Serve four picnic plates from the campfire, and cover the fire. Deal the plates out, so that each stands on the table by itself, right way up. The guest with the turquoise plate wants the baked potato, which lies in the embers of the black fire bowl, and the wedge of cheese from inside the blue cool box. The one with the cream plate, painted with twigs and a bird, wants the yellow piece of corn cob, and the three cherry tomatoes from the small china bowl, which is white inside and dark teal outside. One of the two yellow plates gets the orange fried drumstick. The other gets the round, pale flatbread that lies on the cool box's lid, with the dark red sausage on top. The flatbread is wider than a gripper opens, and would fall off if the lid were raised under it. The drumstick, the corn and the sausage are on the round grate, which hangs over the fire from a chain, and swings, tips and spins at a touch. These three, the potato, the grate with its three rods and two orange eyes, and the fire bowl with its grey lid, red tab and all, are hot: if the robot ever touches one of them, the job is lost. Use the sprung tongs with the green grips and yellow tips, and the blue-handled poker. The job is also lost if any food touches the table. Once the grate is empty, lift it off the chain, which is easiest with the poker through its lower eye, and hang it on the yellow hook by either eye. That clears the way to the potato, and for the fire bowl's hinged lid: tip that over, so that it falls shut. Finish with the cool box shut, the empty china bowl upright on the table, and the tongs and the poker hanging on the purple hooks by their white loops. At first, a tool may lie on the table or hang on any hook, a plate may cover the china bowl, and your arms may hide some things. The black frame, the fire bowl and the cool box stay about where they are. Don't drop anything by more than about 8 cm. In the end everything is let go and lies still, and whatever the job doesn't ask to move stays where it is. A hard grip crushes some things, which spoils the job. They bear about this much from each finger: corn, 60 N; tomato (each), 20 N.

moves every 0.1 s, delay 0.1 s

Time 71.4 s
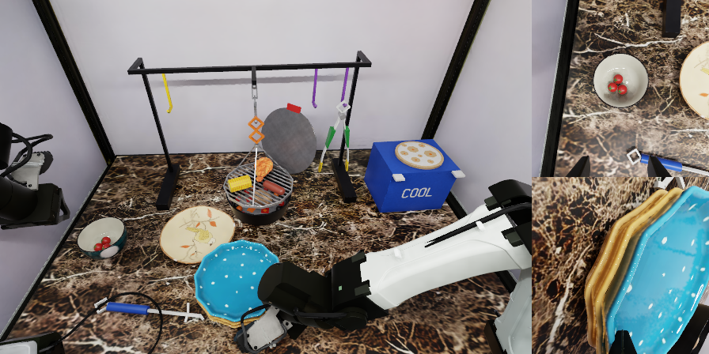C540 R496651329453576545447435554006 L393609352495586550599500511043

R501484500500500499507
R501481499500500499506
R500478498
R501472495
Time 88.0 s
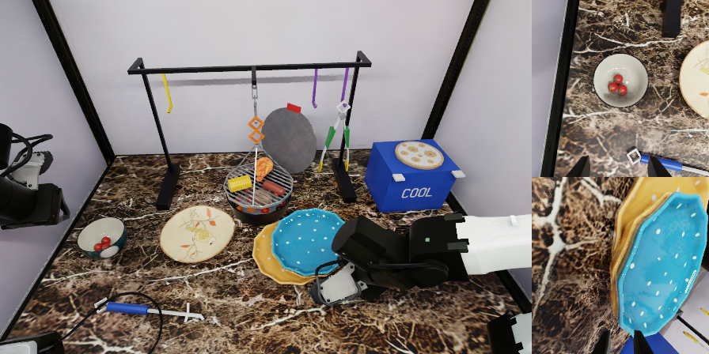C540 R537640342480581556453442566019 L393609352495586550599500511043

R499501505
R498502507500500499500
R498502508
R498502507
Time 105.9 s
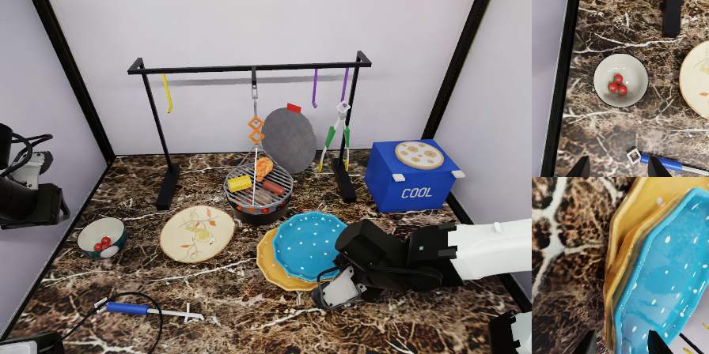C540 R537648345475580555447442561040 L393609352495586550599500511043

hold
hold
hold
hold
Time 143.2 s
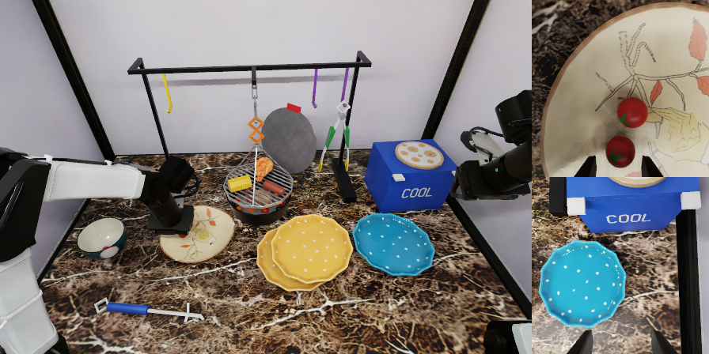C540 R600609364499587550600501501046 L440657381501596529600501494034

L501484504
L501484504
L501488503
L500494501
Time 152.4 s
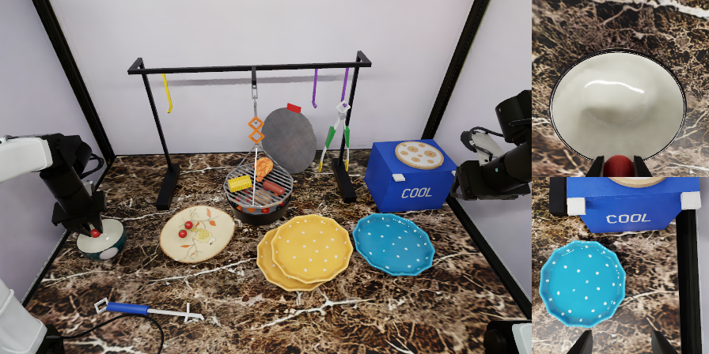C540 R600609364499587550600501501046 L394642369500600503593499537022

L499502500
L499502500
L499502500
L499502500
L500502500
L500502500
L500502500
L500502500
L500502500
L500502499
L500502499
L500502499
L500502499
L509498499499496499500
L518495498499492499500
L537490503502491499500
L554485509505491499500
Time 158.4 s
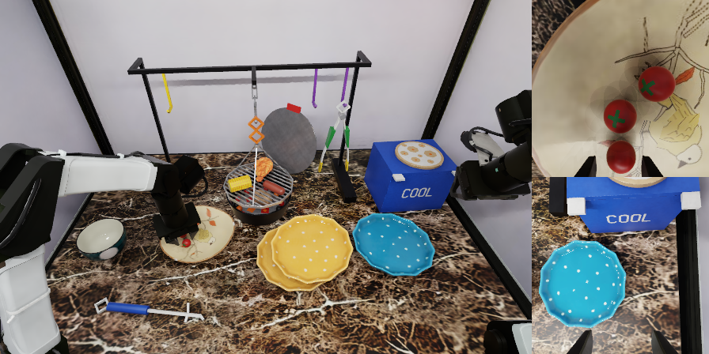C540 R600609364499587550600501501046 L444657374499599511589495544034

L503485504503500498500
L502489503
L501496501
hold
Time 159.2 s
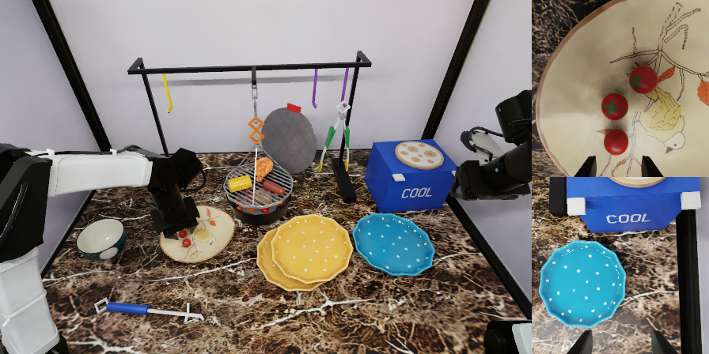C540 R600609364499587550600501501046 L444653375501599514589493544034

L500503499
L500503499
L500503499
L500503499
L500503499
L500502499
L500502499
L500502499
L500502499
L500502499
L500502499
L497502491497492498500
L495501482494484496500
L487498467491474493500
L482491457490467491500
L475484447490462489506
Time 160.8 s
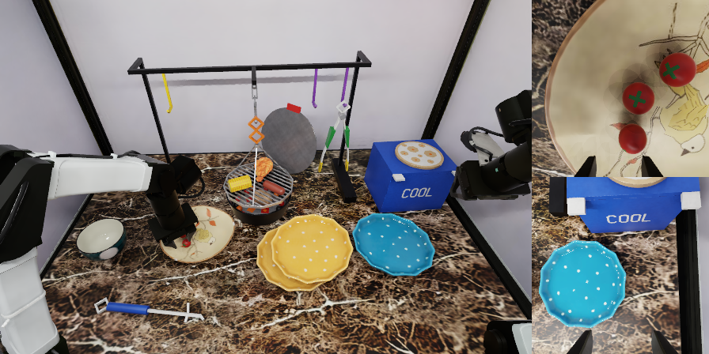C540 R600609364499587550600501501046 L442656369501600508583495556034

L471480443490459489506
L467483439488458489507
L466485436486458490500
L468488438486459490505
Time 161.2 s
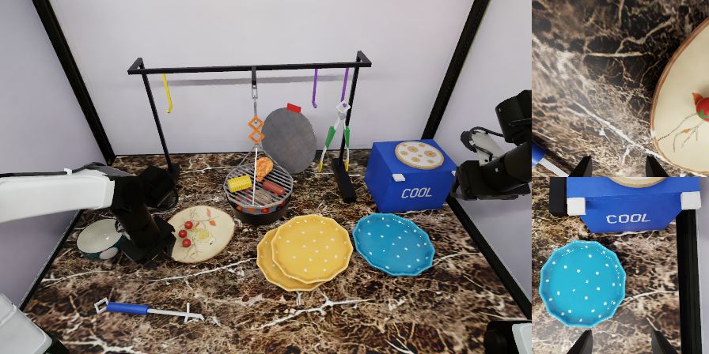C540 R600609364499587550600501501046 L434651352509600502557493582041

L470488440486460490500
L476493453490465491500
L482497465493471491500
L490509476494482495500
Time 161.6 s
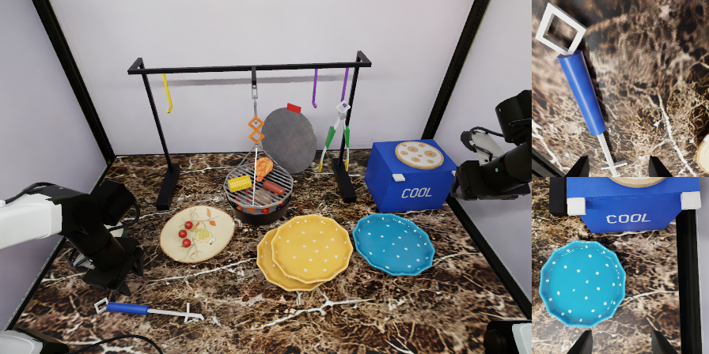C540 R600609364499587550600501501046 L425648337518598500523495597044

L495518482494491498500
L498516489495496499500
L500509496497498499500
L502502501
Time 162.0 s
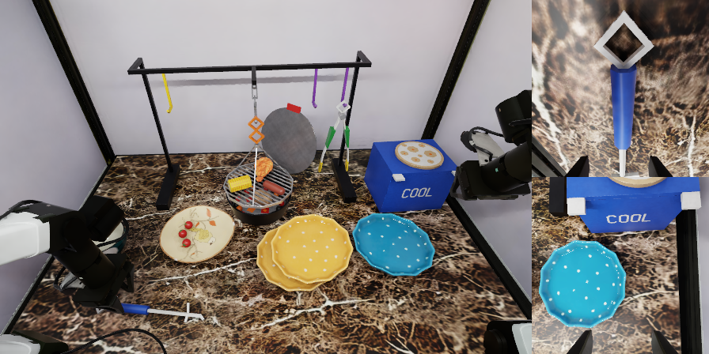C540 R600609364499587550600501501046 L422652331519598497513500599044

L502500502
hold
hold
hold
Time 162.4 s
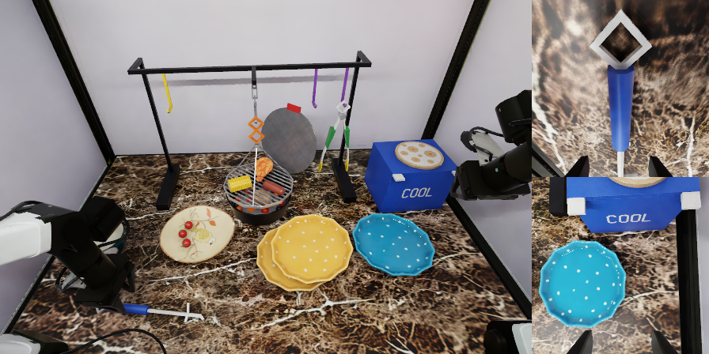C540 R600609364499587550600501501046 L422653331520598497513500599044

hold
hold
hold
hold
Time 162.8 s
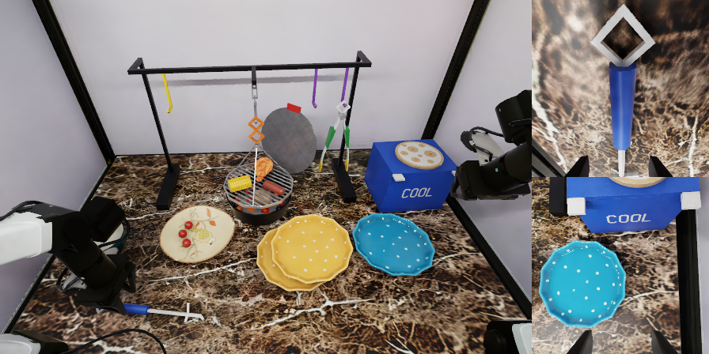C540 R600609364499587550600501501046 L423653331521598496513501599044

L499498501
L502506502
L504514502
L505521501
L505526499
L506524498
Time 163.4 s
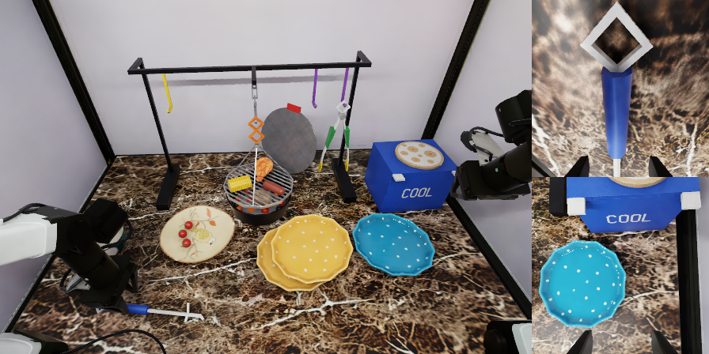C540 R600609364499587550600501501046 L423656332521598497511501599044

L507522499
L505515500
L503510500
L502505500502500500494
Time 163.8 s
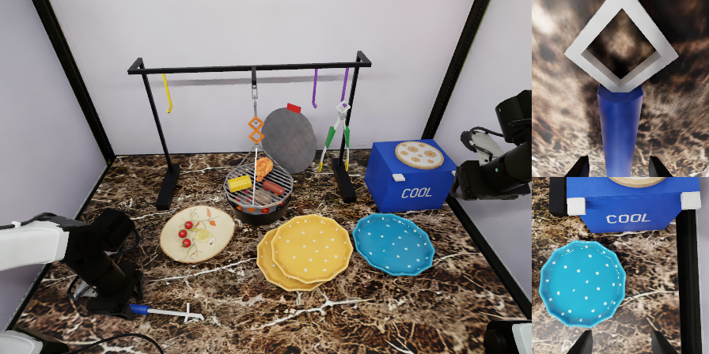C540 R600609364499587550600501501046 L424662332521598496511501599044

L501504497501501500494
L500504495500501501488
L500504494499501501488
L500503496500501501488
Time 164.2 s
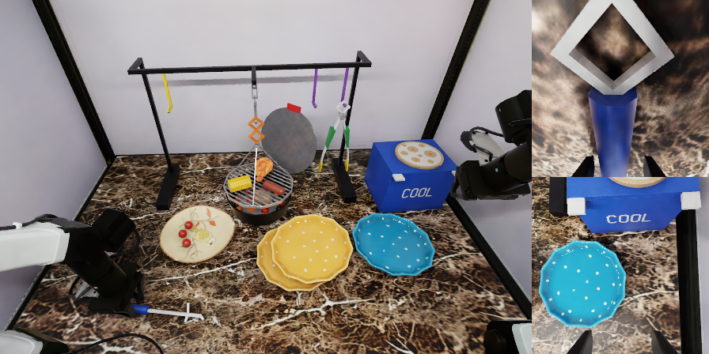C540 R600609364499587550600501501046 L425662332521598497510500599034

L500501498500501501488
L499500499500500500488
L499499500500500500488
L500499500500500500490
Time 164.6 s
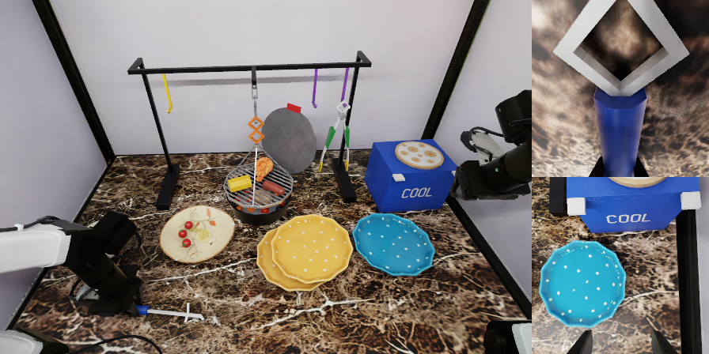C540 R600609364499587550600501501046 L425663331521598497511501599018

L499499501501500500491
L499499501501500500494
L500500501500500500504
L500492500
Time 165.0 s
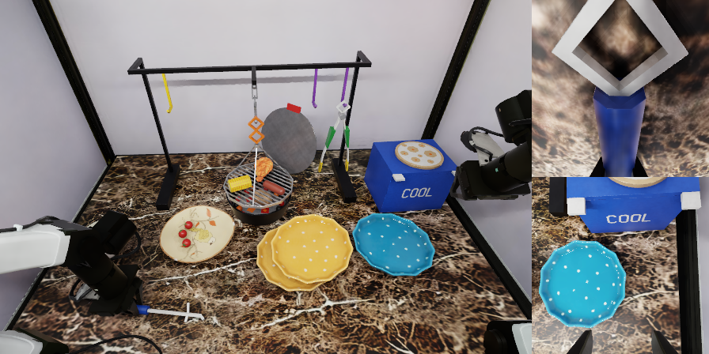C540 R600609364499587550600501501046 L425663331521598497511500599018

L499485500
L499475500
L500467502
L501473502
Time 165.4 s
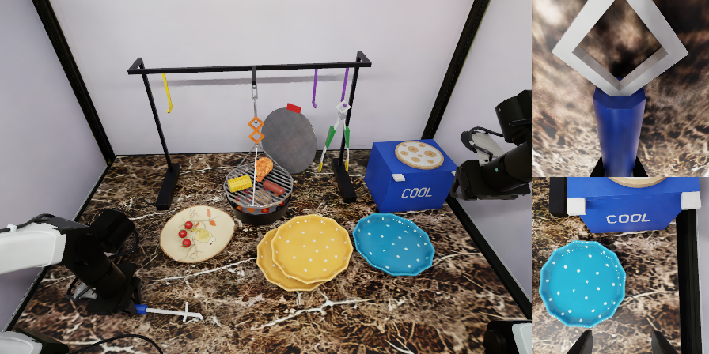C540 R600609364499587550600501501046 L425660331521598498511500599018

L499484499
L498493497
L499496498
L500496501
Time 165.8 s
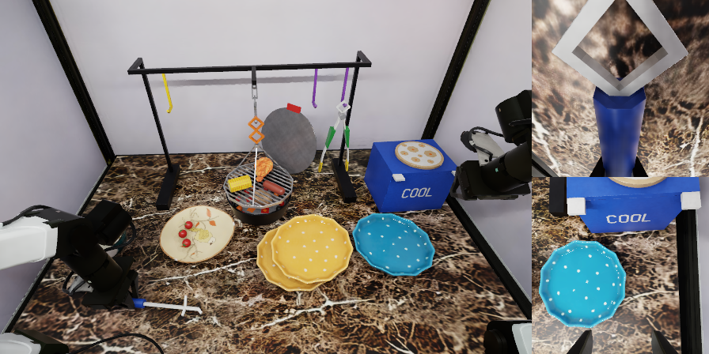C540 R600609364499587550600501501046 L425655331521598498511500599018

L500496502
L501496502
L500497502
hold
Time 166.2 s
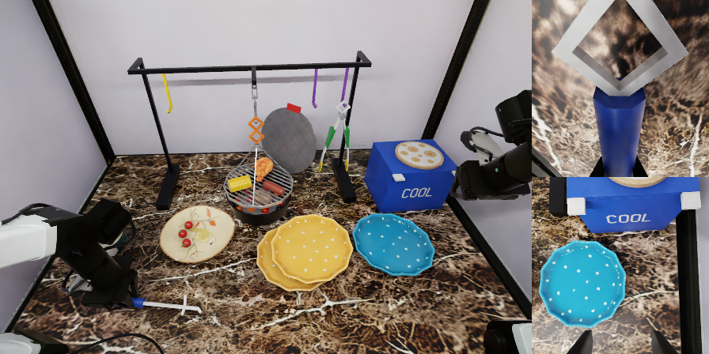C540 R600609364499587550600501501046 L425654331521598497511500599018

hold
hold
hold
hold
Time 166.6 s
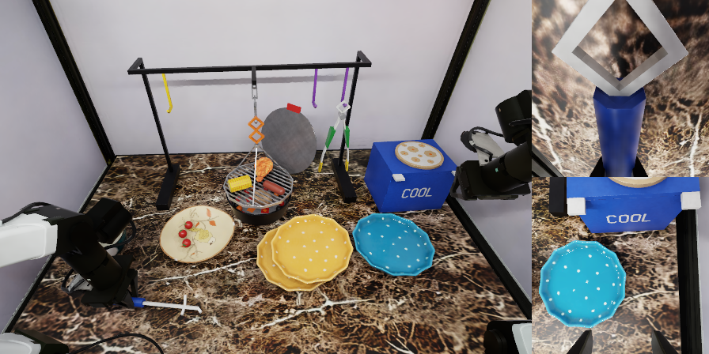C540 R600609364499587550600501501046 L425654331521598497511501599018

hold
R498501501502495495500 L501496504506507497500
R496501502504489491500 L502492508511514495500
R488505499506480485500 L500485513517520493500
R480510495508473480500 L499480518522523492500
R471515491508467476500 L498478520525525492500
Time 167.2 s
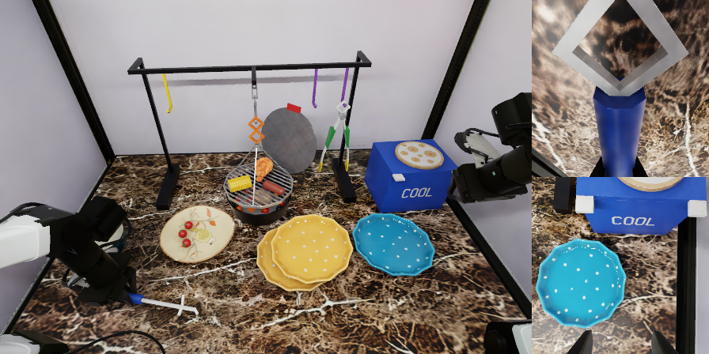C540 R597610363499586552599494512046 L424652333524597503521492597018

R467517490509465475500 L498477520526525493500
R464518490510464474500 L499476522527525494500
R463519490510465474500 L499475524528525496500
R461520489511465474495 L499473525530525498500
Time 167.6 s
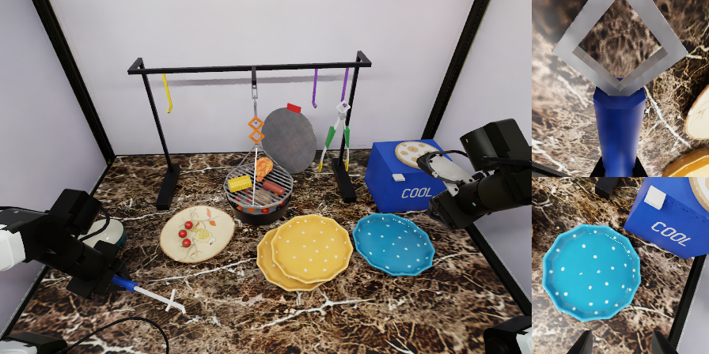C540 R585616358495582556584473547046 L422645337531593519538470587018

R459520489511465475495 L499471527531524499500
R458521489512465476494 L499468529533523500500
R456520489512464476500 L499466531533523502500
R455520488512464476500 L499464533534522504500
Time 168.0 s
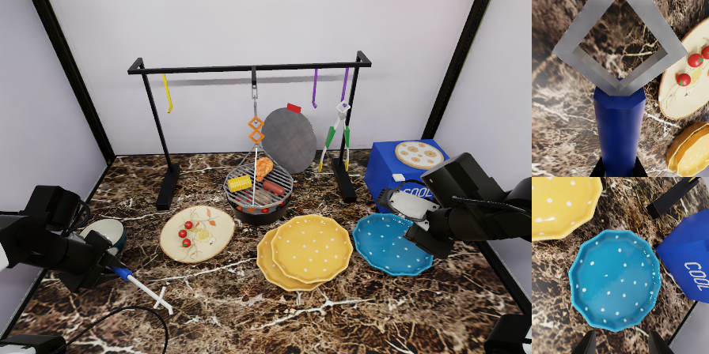C540 R570623351488580559551454572040 L420639342536587533553452570018

R454522488512463476500 L499462534535522505500
R455523488512462475500 L498460534536521507500
R457524487512462475500 L497459534537520508500
R458521487512462476500 L497458534538519510500
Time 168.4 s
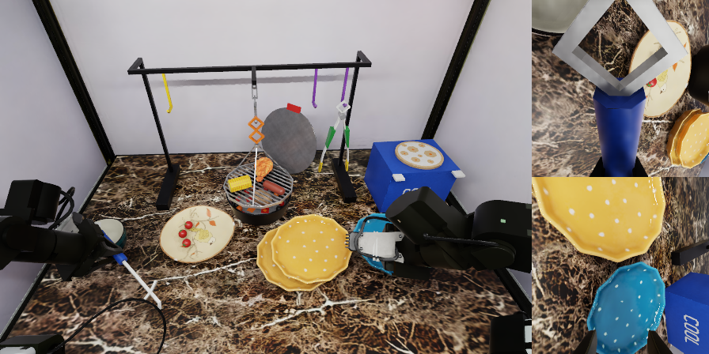C540 R555631345481578559508441581040 L417633348538580547566441547018

R459521487511462477500 L497457534538518511500
R464519489510466481495 L496456533538518513500
R468518491509470484495 L496456532537517514500
R475519498507478489500 L495456531537516515500
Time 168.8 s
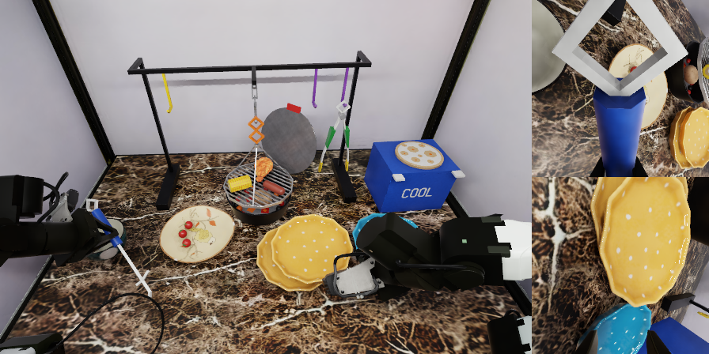C540 R542637340475579556467438571037 L415626355538569561577439521018

R479521504506485493500 L496455531538515517500
R490525509503493494500 L495454530538514518500
R498527511501498495500 L495455529538513519500
R501520509500500497500 L494458527537512520500
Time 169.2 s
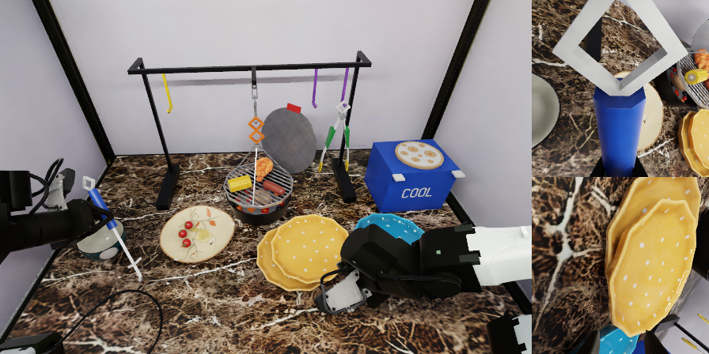C540 R537643340473579556452439563035 L413618361537558573586449497018

R502512506 L494460525536511522500
R500506502 L495463522535510523500
R501505500 L495464521535509523500
R502505500 L495466519534508523500
